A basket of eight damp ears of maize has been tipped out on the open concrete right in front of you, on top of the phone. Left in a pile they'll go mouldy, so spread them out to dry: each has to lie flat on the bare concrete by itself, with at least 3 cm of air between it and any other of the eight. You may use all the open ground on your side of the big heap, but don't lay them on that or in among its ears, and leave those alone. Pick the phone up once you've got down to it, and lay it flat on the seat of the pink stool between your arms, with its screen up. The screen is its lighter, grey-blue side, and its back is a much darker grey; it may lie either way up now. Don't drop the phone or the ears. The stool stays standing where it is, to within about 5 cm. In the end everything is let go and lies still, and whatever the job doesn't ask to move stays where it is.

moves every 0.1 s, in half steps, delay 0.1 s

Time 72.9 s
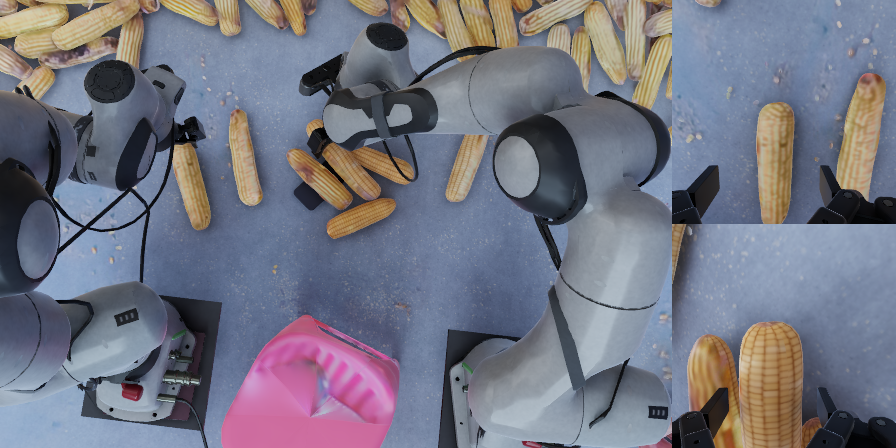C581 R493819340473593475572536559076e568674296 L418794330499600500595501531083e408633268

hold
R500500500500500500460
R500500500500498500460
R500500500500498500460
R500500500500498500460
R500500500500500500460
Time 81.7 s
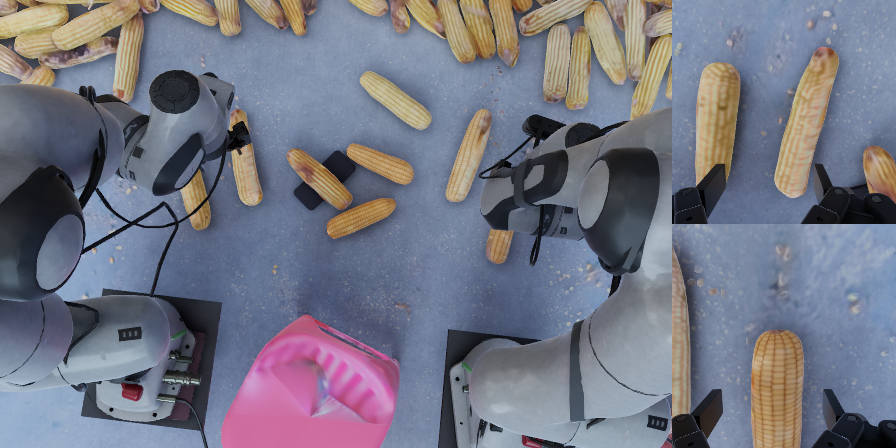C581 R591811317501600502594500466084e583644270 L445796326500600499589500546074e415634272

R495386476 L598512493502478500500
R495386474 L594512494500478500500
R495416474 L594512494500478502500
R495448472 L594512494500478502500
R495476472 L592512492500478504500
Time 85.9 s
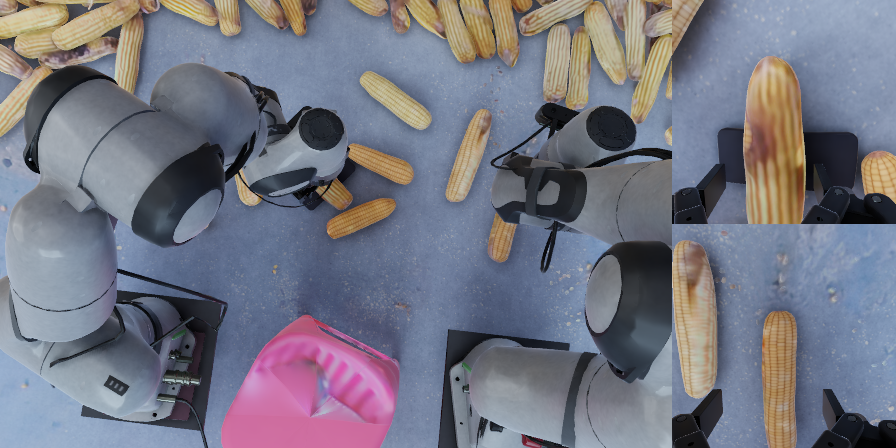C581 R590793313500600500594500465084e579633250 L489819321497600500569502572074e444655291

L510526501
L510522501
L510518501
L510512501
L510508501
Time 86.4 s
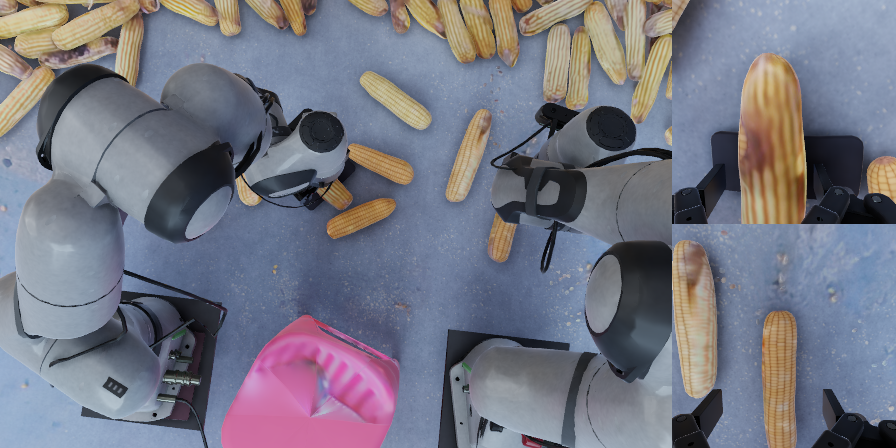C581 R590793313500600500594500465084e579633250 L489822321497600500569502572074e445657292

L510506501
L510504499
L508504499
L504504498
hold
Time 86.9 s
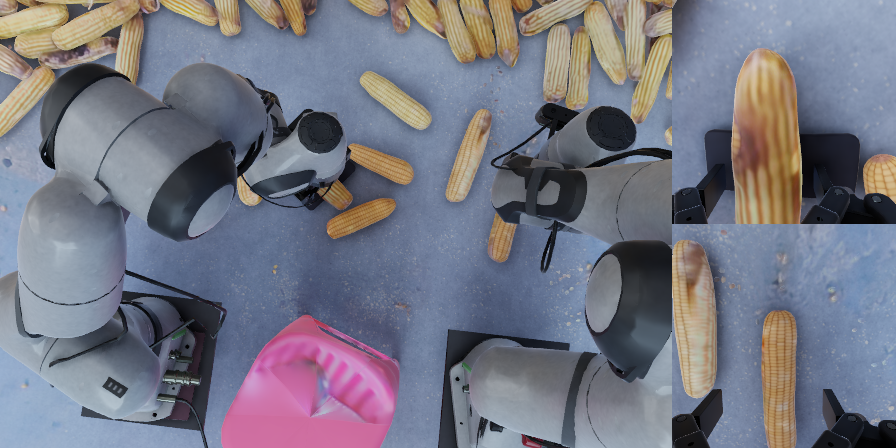C581 R590793313500600500594500465084e579633250 L490822321499600500569500572074e446658293

hold
hold
hold
hold
L500496500500500500460
L500496500500500500460
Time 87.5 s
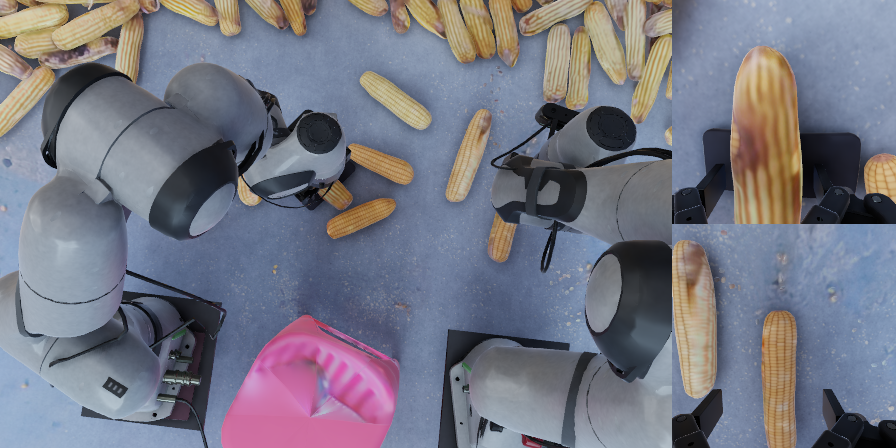C581 R590793313500600500594500465084e579633250 L490823321500600500569500572072e446658293

L500496500500500500460
L500496500500500500460
L500496500500500500460
L498496498500500502460
L498468498500500502460
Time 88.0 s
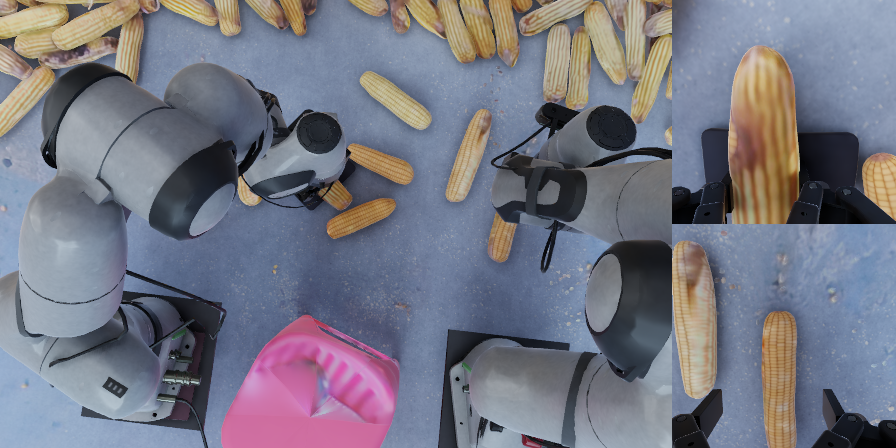C581 R590793314500600500594500465084e579633250 L491823321500600500569500572047e445657293

L498438498500500502460
L491400509500504502490
L484368520498510502490
L467376544498514502490
L450398562498516502490
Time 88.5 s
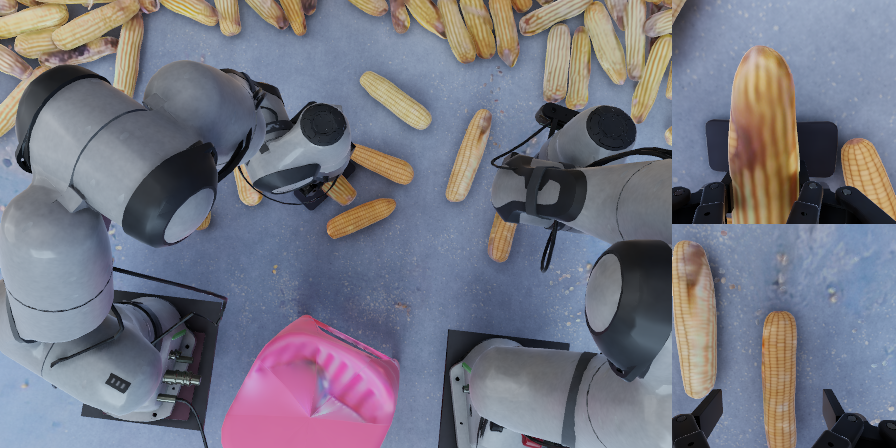C581 R590793314500600500594500465084e579633250 L492813323501600500570499571047e440652290

L443426567498516502490
L445458568496516500490
L453480569496516500490
L462490573496516500490
L466496578494516501490
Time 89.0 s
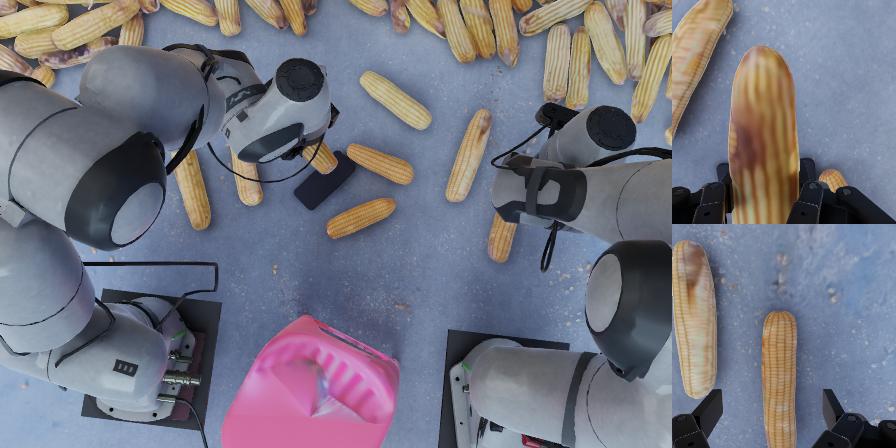C581 R590793314500600500594500465084e579633250 L482801339500600502576499564047e429646289

L471502584494516499490
L473506585494516499490
L475520585494516499490
L477532585494518499490
L479540581494518499490
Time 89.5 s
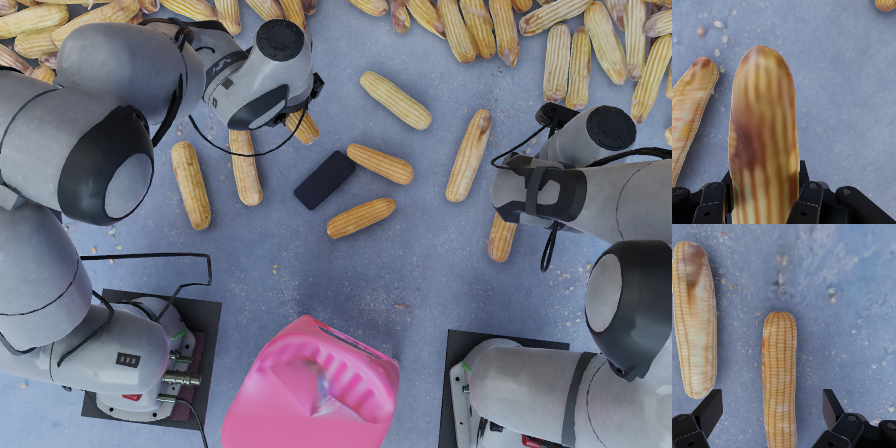C581 R591793314500600500594500465084e579633250 L475801353499600503581499559047e425649293

L481560568494518499490
L486570556494516499490
L491574543494514499490
L496568535496514498490
L499548528498510498490e508542533
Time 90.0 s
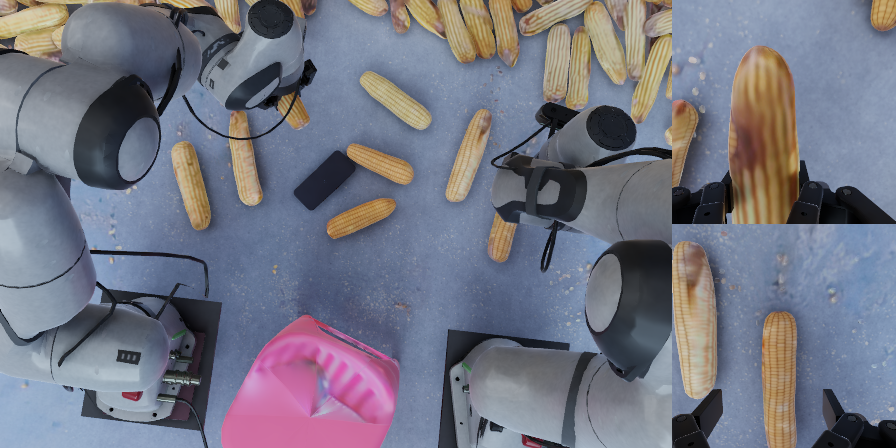C581 R591793314500600500594500465084e579633250 L471812363499600500585501552047e424657302

L502540522500508498490
L504532518500506498490
L507530513500506498490
L509528513500506498490
L507528513502506498490
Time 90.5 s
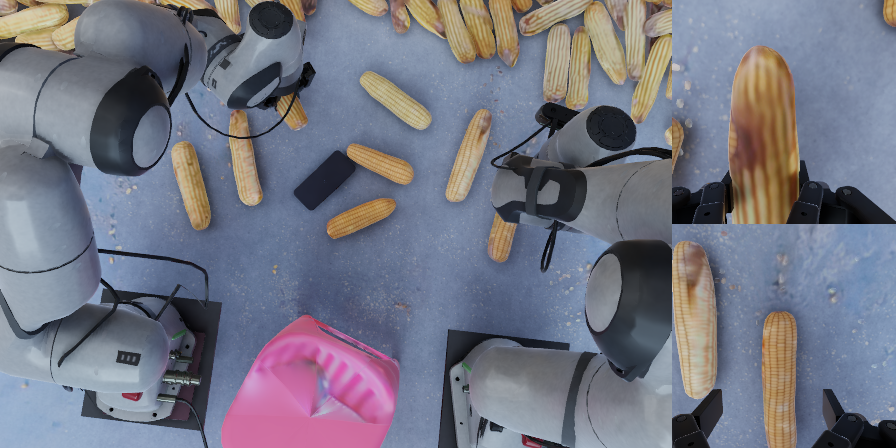C581 R590793314500600500594500465084e579633250 L470818364499600499586502551047e425663306

L505528512502506498490
L505526512
L505524512
L505518512
L503514512
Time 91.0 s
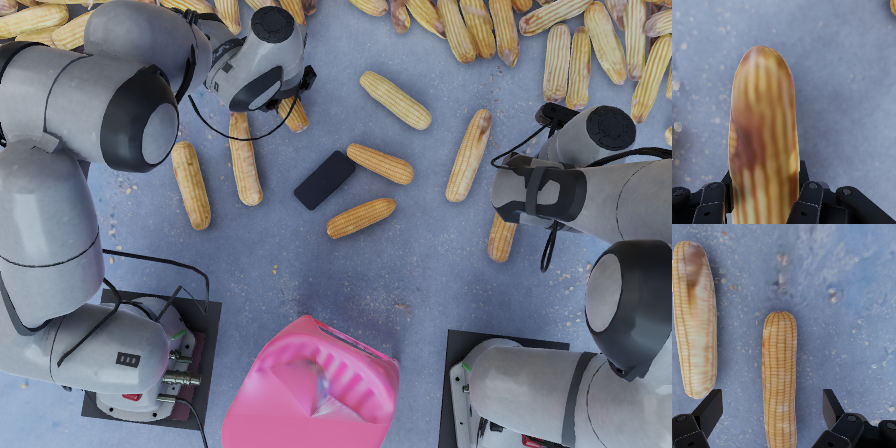C581 R590793314500600500594500465084e579633250 L471821364499600499586501550047e426665307

L503508512
L503506512
L503506512
L505506510
L503506508
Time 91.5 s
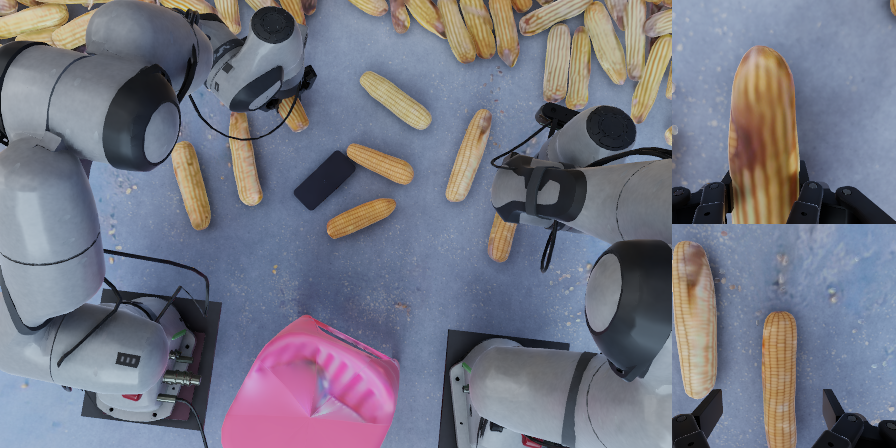C581 R590793314500600500594500465084e579633250 L471822365499600500587501550047e427666308

L503504506
L502502502
hold
hold
hold
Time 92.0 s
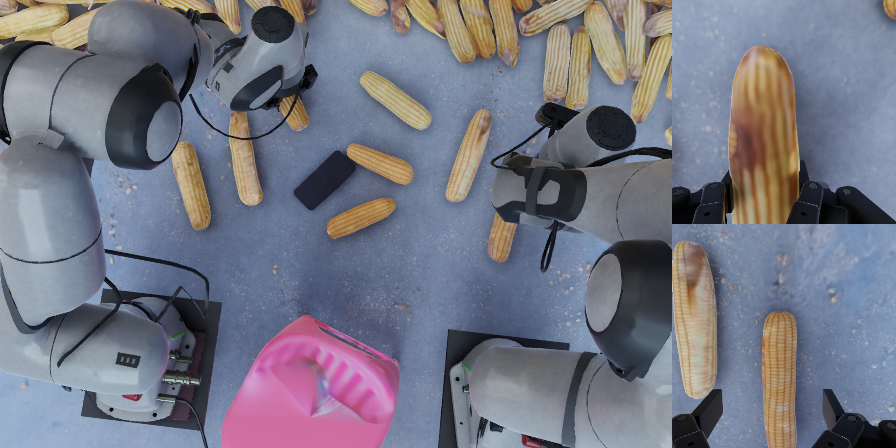C581 R590793314500600500594500465084e579633250 L471823366499600500588500548047e427667309

hold
R475502507500484500489 L500498500500498500536
R449506514500470500489 L500496500500498500536
R426508520500456500492 L500478500500498500536
R414510523500450500500 L500458498498498500529
R414510525500448500500 L497430494498498500520
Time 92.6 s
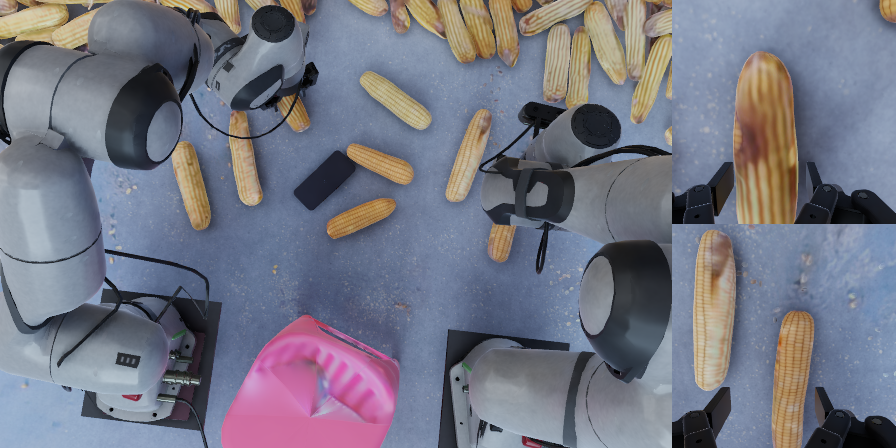C581 R582794315500600500598500481073e577633251 L471821367500600501587500548072e427665308

R420512525500450500500 L495406490498498500511
R444510520500462500500 L490414483
R448510520500464500500 L477408476494500503500
R450510520500462500500 L467406473492500503500
R452508519500464500500 L465414472492500501500
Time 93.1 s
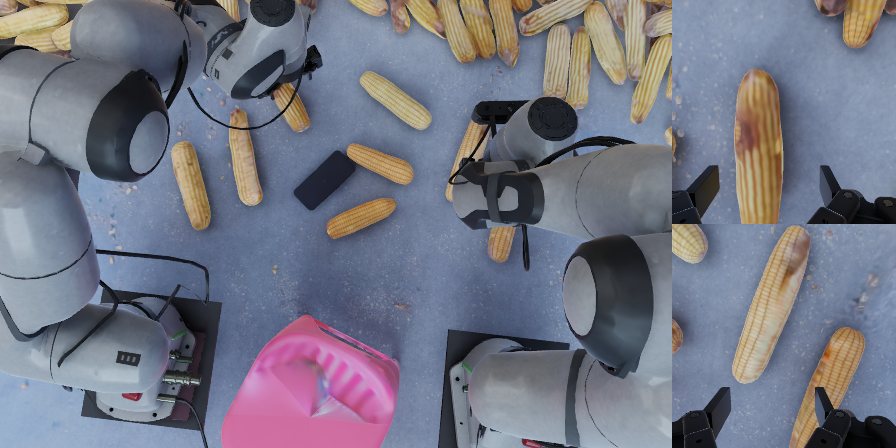C581 R569796318500600500600500507073e574635255 L472808369500600503587498549083e424658303

R442508520500462500500 L443420474494500501500
R436508523500458500500 L425428476494500501500
R444508520500464498500 L425444474494500503500
R438508521498460498500 L443462472494500503500
R432510521498456498500 L467478469492500503500
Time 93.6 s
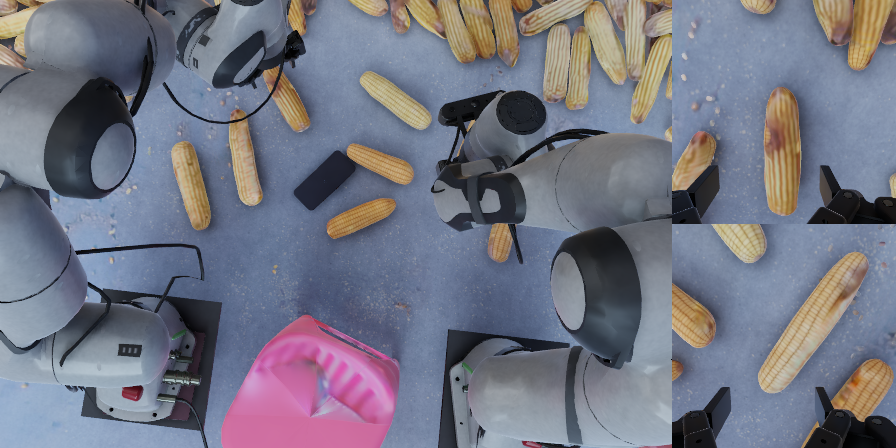C581 R558797321500600501596500529073e572636258 L463796371500600503587498549083e419651297

R422510524498450498500 L486488467492500501500
R418512525498448498500 L495492470492500501500
R416512525496446498500 L495494472494500501500
R418512523496446498500 L491494475494500501500
R420514525496446496500 L490492481
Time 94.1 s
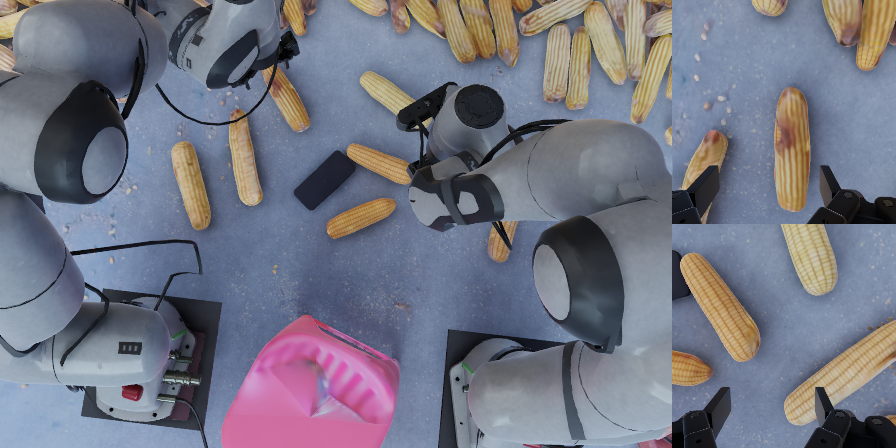C581 R543798325499600502582500557073e569639263 L462796368500600501587499549083e418649295

R422514524496446496500 L491492487
R446512518496460496500 L495494494
R454512517496464496500 L500496498
R459512514495466494500
R461512514495468494500
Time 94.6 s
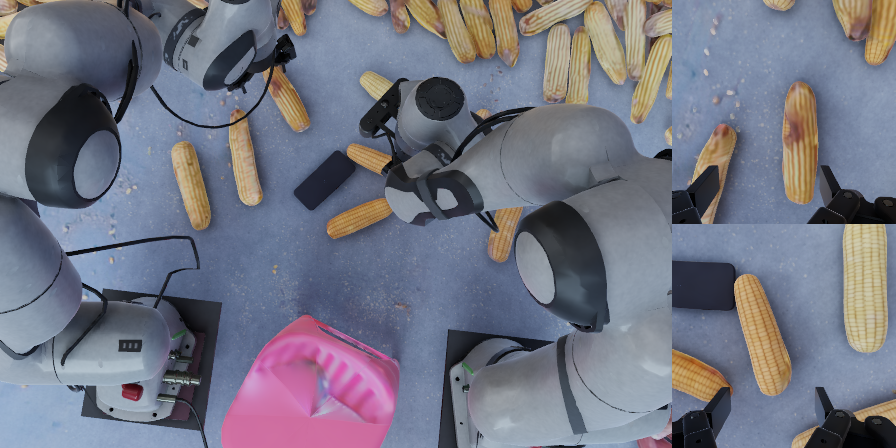C581 R530801328498600502564500577073e566643269 L461794367500600500587500549083e417648294

R469508511495474494500 L502504502
R475512511496478496500 L500504502
R483514510496480496500 L500504502
R489516507497480494500 L500504502
R491516507497482494500 L500504502
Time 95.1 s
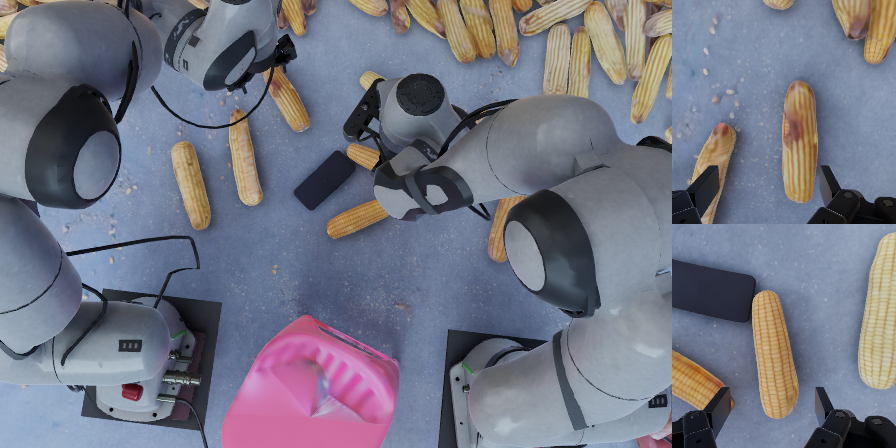C581 R525803330498600501554500584073e564645272 L461794366500600500587500549083e417648294

R491514507497482494500 L500504502
R491512509498484496500 L500504502
R493512509498484496500 L500504502
R497510508498488496500 L500502502
R501506506497490494500 L500504502
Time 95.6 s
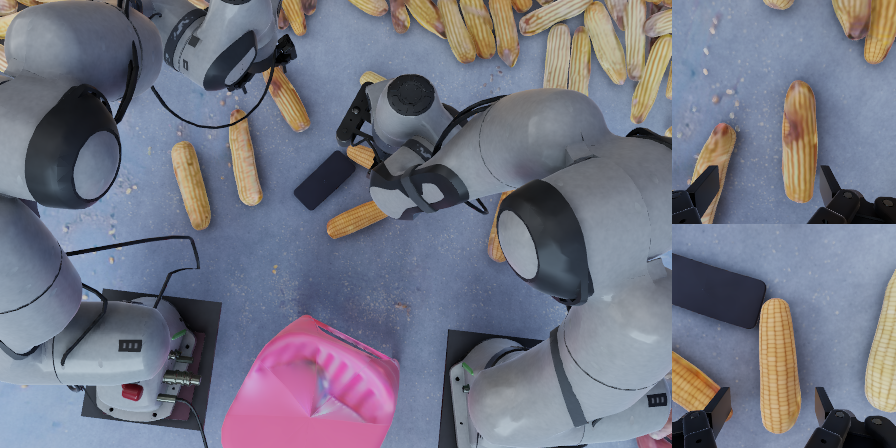C581 R522806330498600500547501588073e563647275 L461794366500600500587500549083e417648294

R503502506499494494500 L500504502
R505498506499494494500 L500502502
R507496505499496494500 L500502504
R509496505 L502502504
R509496505 L502500504
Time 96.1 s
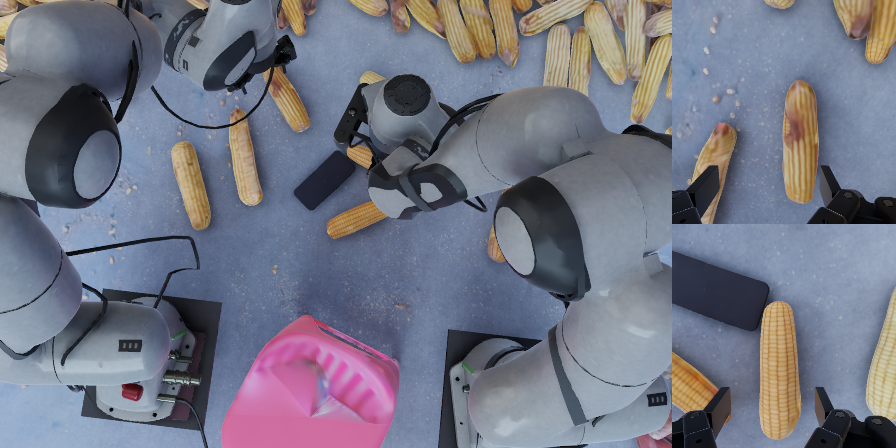C581 R522806331499600500544500590073e563648276 L461795366500600500587500549083e417648294

R506498503 L502500504
L502500504
L502500504
L502500504
L502500504
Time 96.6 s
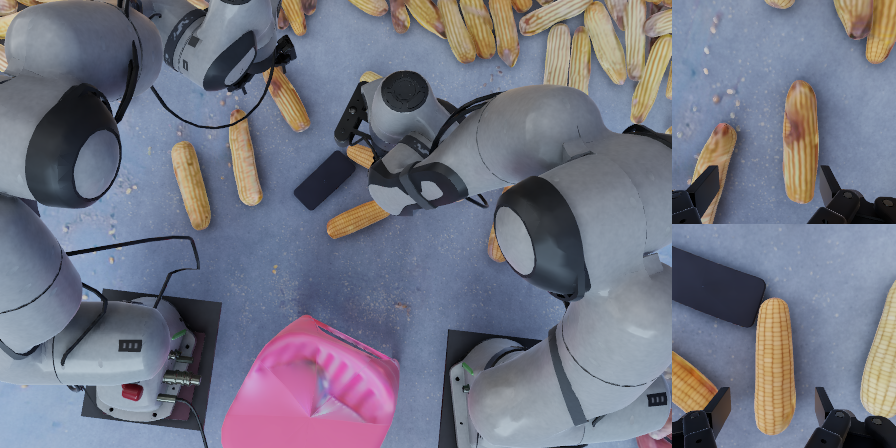C581 R522806331500600500543500590073e563648276 L461795366500600500587500549083e417648294

hold
hold
hold
hold
R500526498
R500550498
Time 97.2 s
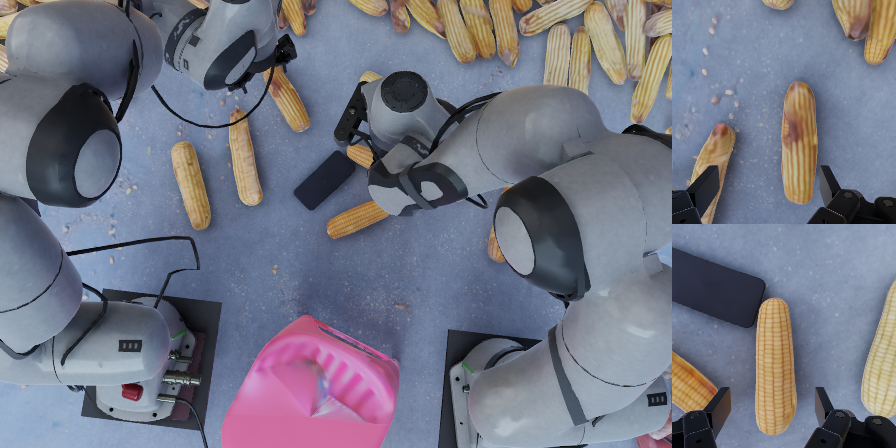C581 R523806331501600500544500590073e562649276 L461795367500600500587500549083e417648294

R498566500
R492570503
R489558507501500506500
R487548511503500506500
R487540513503500506500
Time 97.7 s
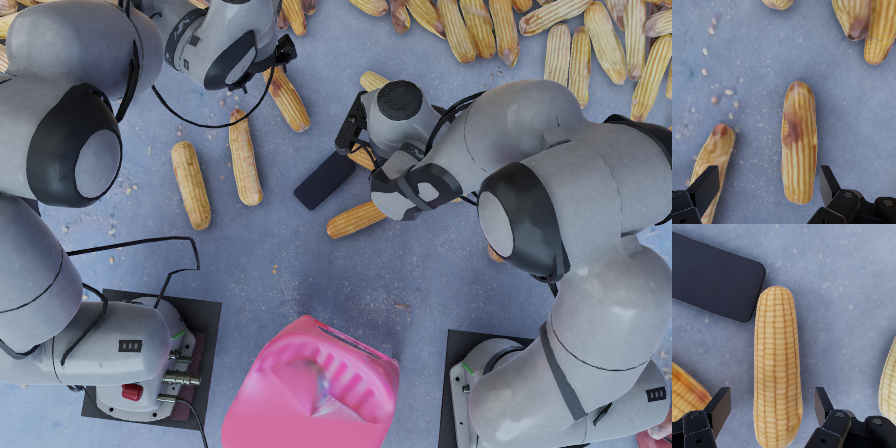C581 R524815329503600498544500590073e560653280 L461795367500600500587500549083e417648294

R489534513505500506500
R489530511505500506500
R489528509505500506500
R489528507503500506500
R489526507503500506500
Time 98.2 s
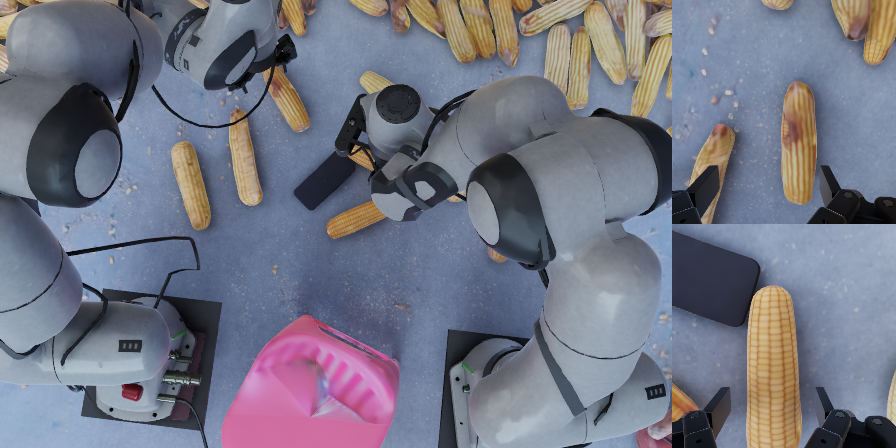C581 R524821330503600498544500590073e558657284 L461795367500600500587500549083e417648294

R489524507503500508500
R489520509505500508500
R491514509505500506500
R491510507503502506500
R491506507503502506500
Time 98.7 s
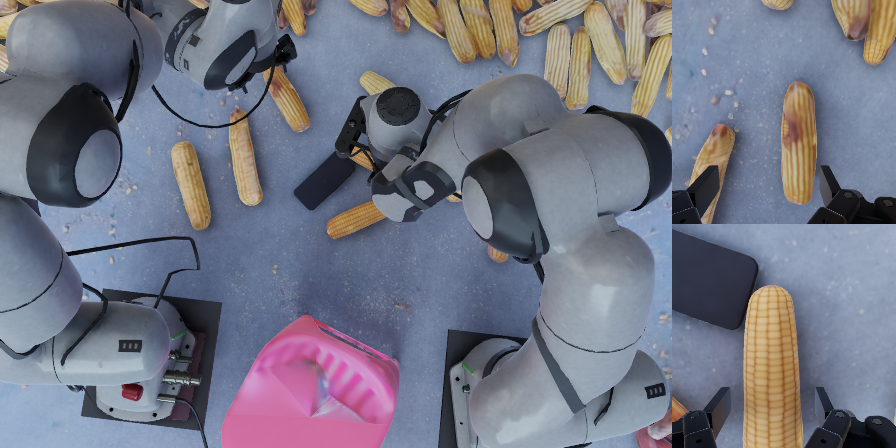C581 R524823330503600498544500590073e557659285 L461795367500600500587500549083e417648294

R491506507503500506500
R490506505503500506500
R492506503
R494504503
hold
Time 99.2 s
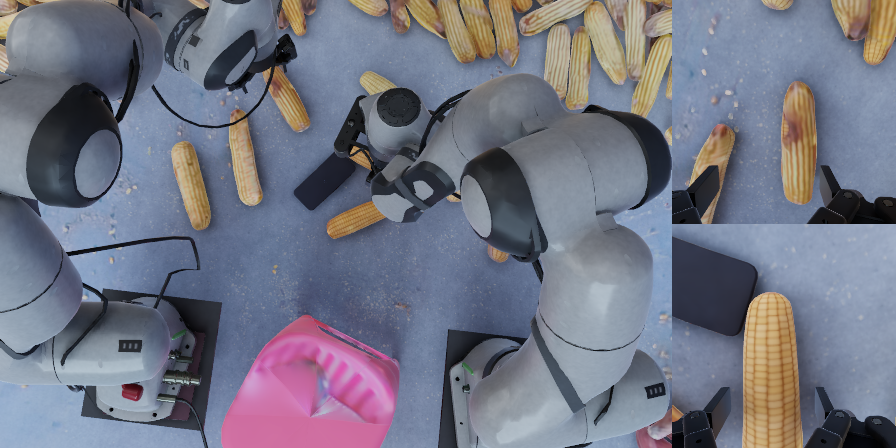C581 R522823331501600499544500590073e557660286 L461795367500600500587500549083e417648294

hold
hold
hold
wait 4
R500498498500500500460
R500496498500500500460
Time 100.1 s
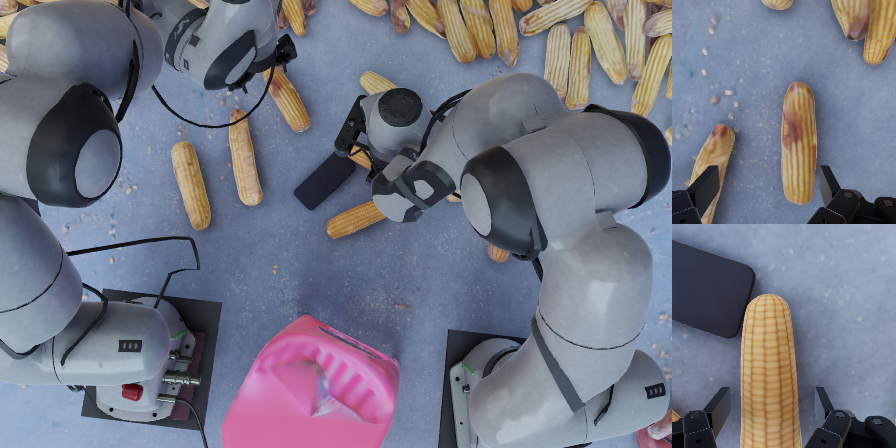C581 R522824331500600500544500590071e557660286 L461795367500600500587500549083e417648294

R500496498500500500460
R500496498500500500460
R500496498500500500460
R500496498500500500460
R500472498500502500460
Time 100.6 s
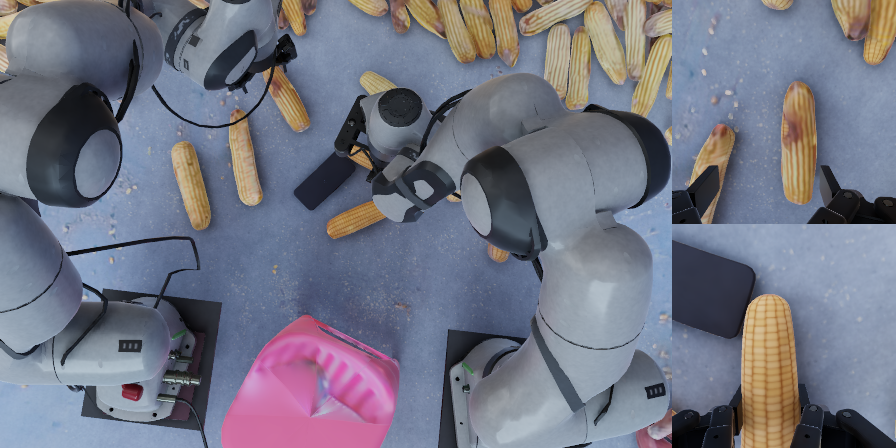C581 R522824331500600500544500590044e558660286 L461795367500600500587500549083e417648294

R500446500500502500460
R488428523500514500490
R482414542498524498490
R483448544498528496490
R484482540498526496490
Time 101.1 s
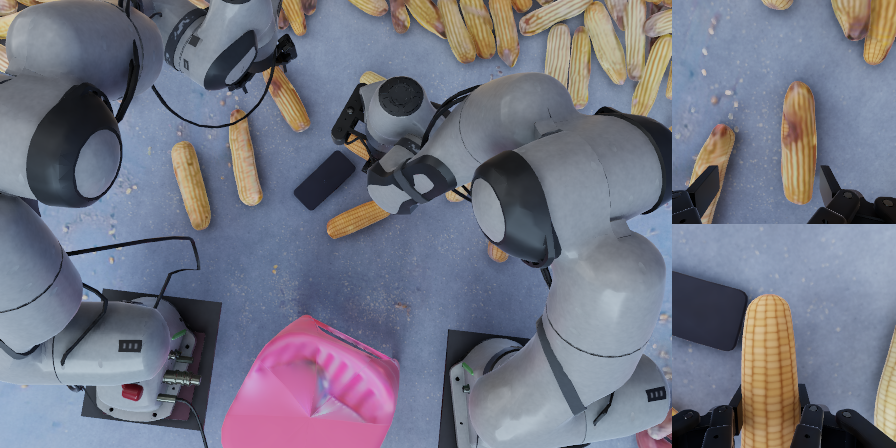C581 R520817336498600501550500587044e559657284 L461795367500600500587500549083e417648294

R487514528496524496490
R488532517493522495490
R491532511493516495490
R493532509495512494490
R497530506495508494490
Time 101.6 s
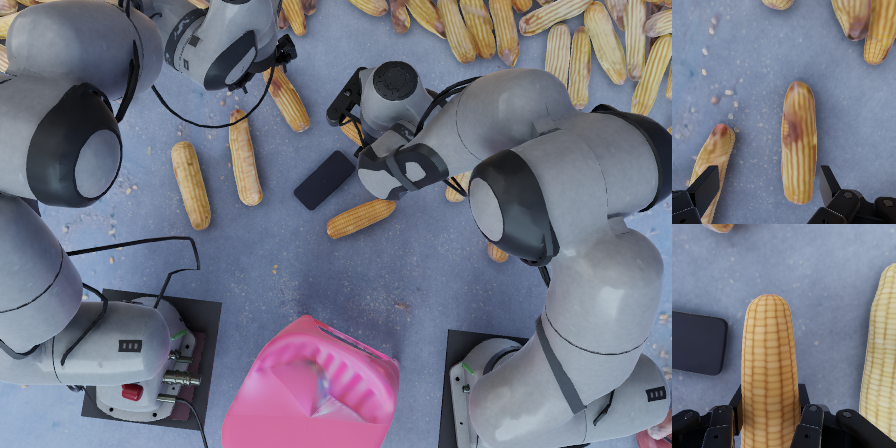C581 R517817341498600501558500581044e559658285 L461795367500600500587500549083e417648294

R498528504497506494490
R500526504497506494490
R500526504498506496490
R499526506500506496490
R499524506500506496490
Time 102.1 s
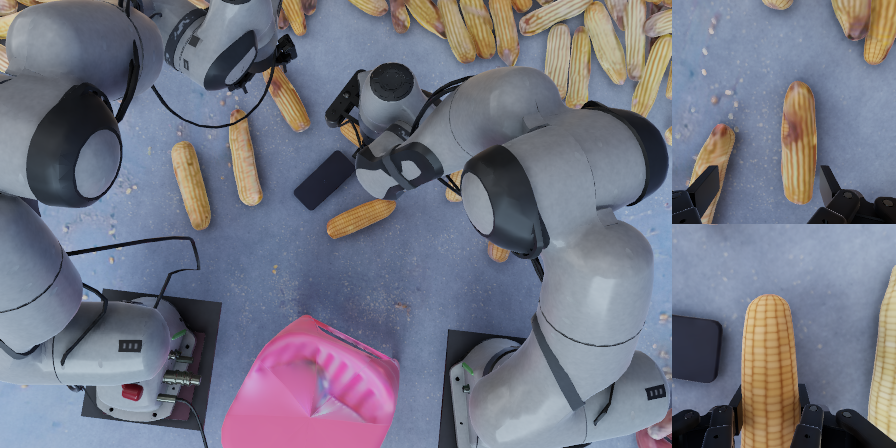C581 R517821340499600500559501581044e557662287 L461795367500600500587500549083e417648294

R497518506500506496490
R495512507
R497508508
R499506508
R499506506
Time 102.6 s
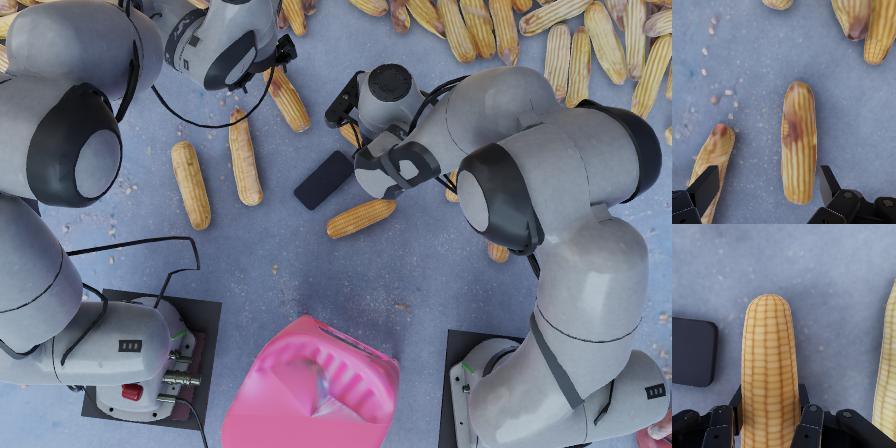C581 R517822341499600500560501580044e557663288 L461795367500600500587500549083e417648294

R498506504
R498504500
hold
hold
hold
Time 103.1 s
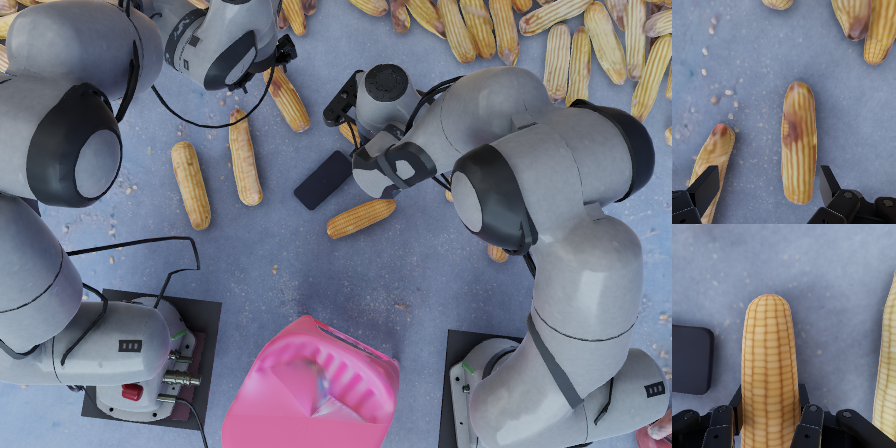C581 R517823341500600500561500579044e555664288 L461795367500600500587500549083e417648294

R504498500
hold
hold
hold
hold
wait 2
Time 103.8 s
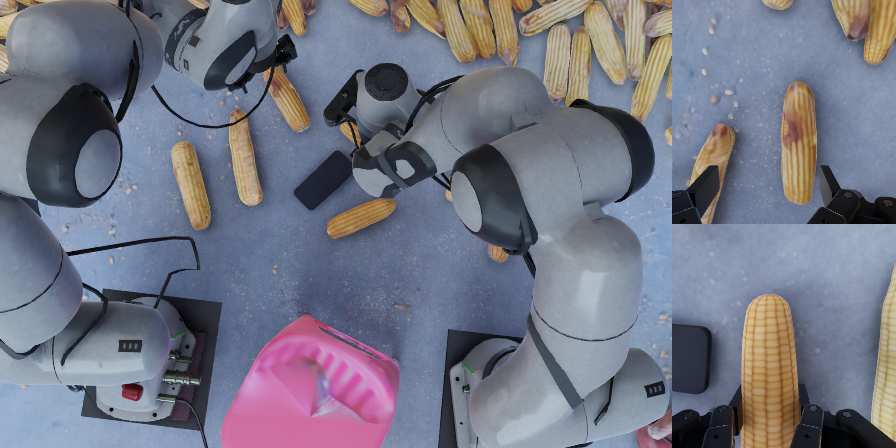C581 R517823341501600500561500579044e555664288 L461795367500600500587500549083e417648294

R500498498500498502540 L512504479500516500494
R500496498500498502540 L526508457500532500494
R500472498500498502540 L537512436500548500495
R500448498500498502533 L544510425500556500500
R504420498500498500523 L540506427500554500500
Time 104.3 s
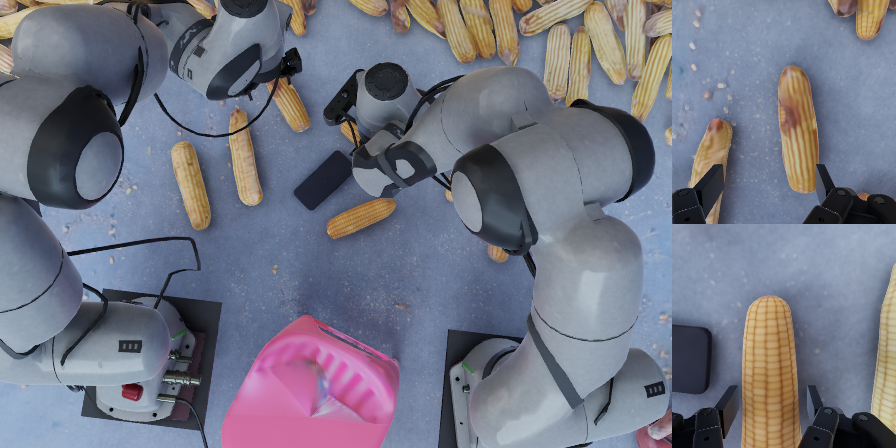C581 R517823342500600500561500579065e556663287 L465797361500600500593500536077e418648294

R509400493500498500514 L533502436500550500500
R515398486500498500505 L524498447500544500500
R536402478 L521496451500542500500
R557410472 L521496453500542500500
R571418470 L523496453502542500500
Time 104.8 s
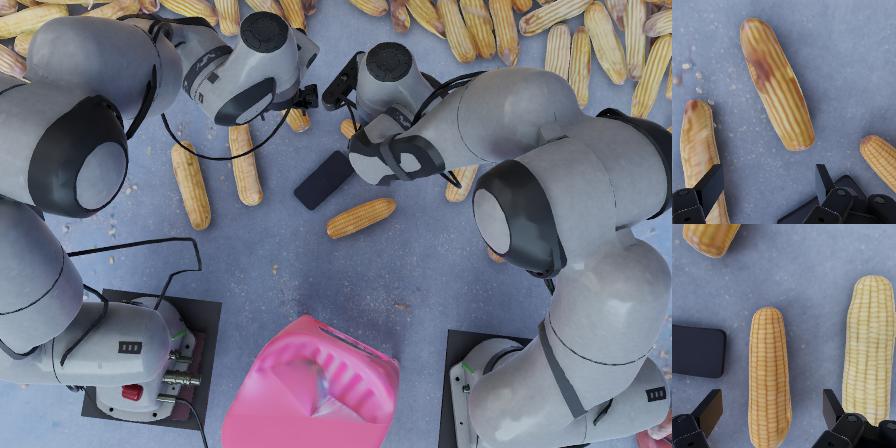C581 R518806344500600501562500579084e561653280 L472800349500600499600500507077e419647293

R587438468 L525498451502542500500
R597454467 L525498451502542500500
R601468467 L525498451500542500500
R603478467 L525498451500544502500
R599482469 L525498453500544502500
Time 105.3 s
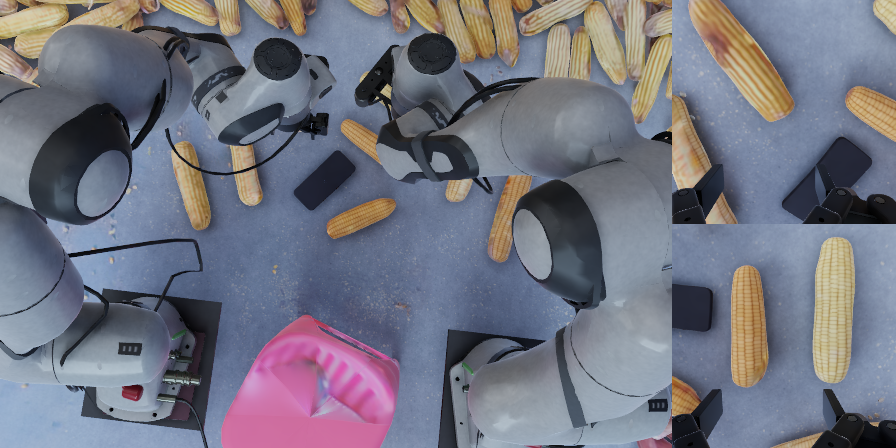C581 R533798342500600500562500579084e567645273 L476802341500600499599500485077e421647292

R596484474 L525498453502542500500
R562486479 L530500446502548500500
R533490484 L532504440502552500500
R507492489 L523500455500540500500
R495494492504496504500 L524502459500538500500
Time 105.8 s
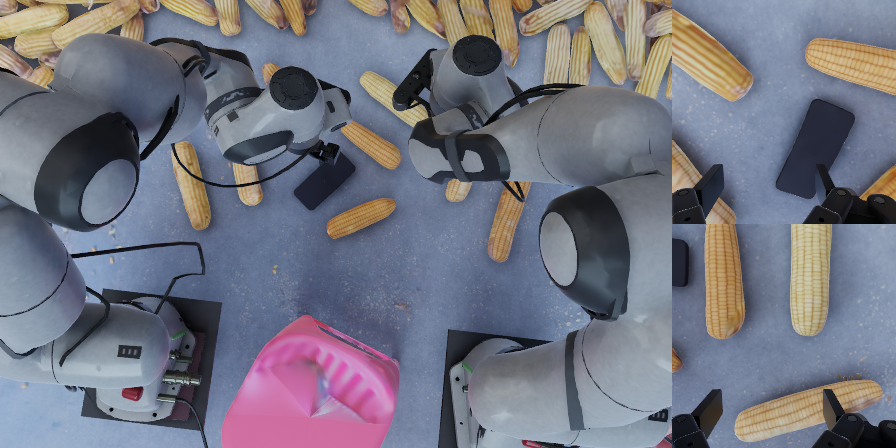C581 R548796339501600498562501578084e572642269 L482803330500600500591500459077e423647291

R493494495504498504500 L522504465500538500500
R496494496 L523506467502536500500
R500494496 L519506474500528500500e518500496
R502496498 L518512478500526500500
L513516487500524500500
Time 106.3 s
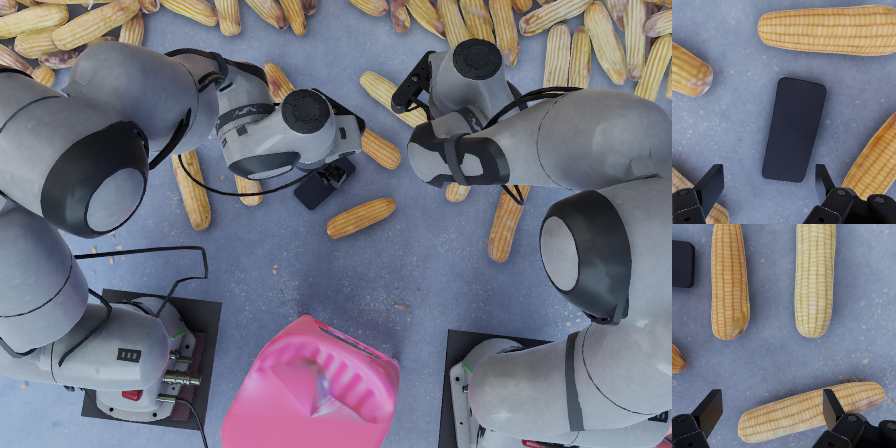C581 R547796338500600499561501579084e572642268 L486805323500600500581500441077e426647291

L509518491500522500500
L507520493500520498500
L508520495498520498500
L510520495498520498500
L510520495498518500500
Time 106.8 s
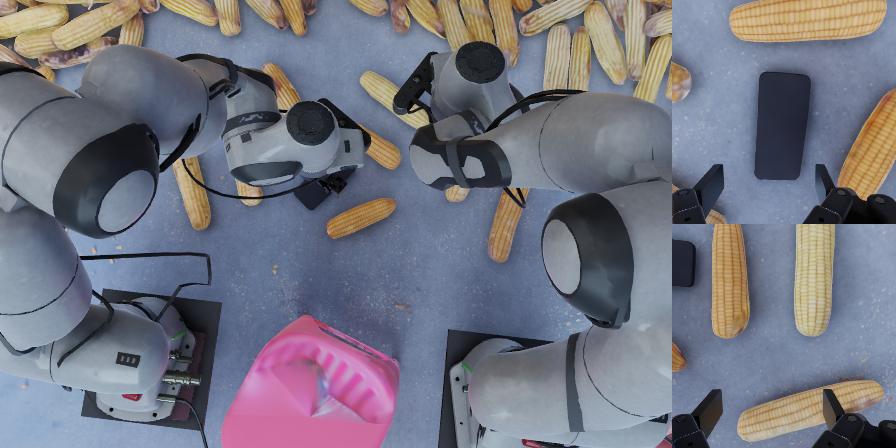C581 R547795338500600500561500579084e572641267 L487807320500600500574500433077e428648291

L510516499500514500500
L508512503500510500500
L509508507500508500500
L507506511
L507504511
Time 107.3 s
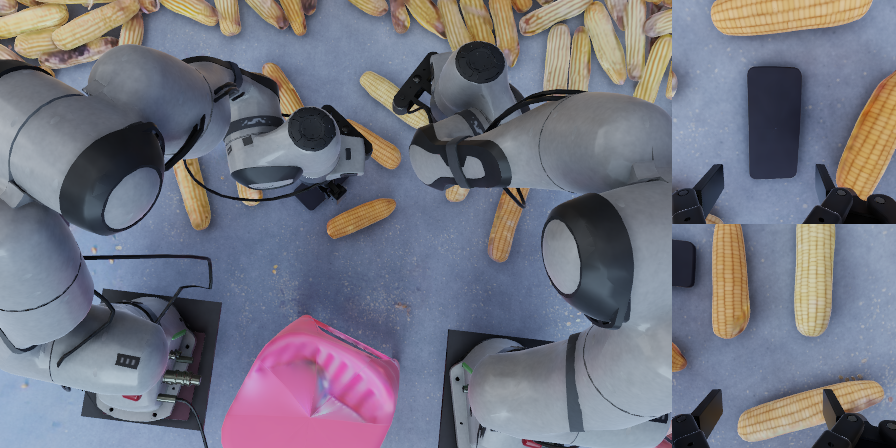C581 R547795338500600500561500579084e572641267 L487809318499600500571500430077e429649292

L507504511
L507506509
L505506506
L502504504
hold
